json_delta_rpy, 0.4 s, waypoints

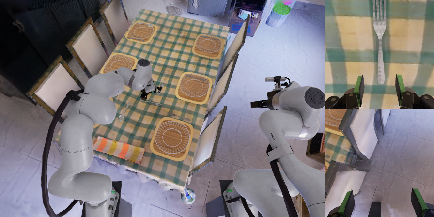R 350 -440 400, 48 0 -88, 3 -100 2, 88. L 636 153 59, 0 3 -100, -95 31 1, 53. Camera -150 35 1225, 51 0 -86, -1 -100 -1

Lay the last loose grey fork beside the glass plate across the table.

{"left": {"position": {"x": -3.1, "y": -4.3, "z": -63.3}, "rotation": {"roll": -2.0, "pitch": 0.4, "yaw": -0.6}}}
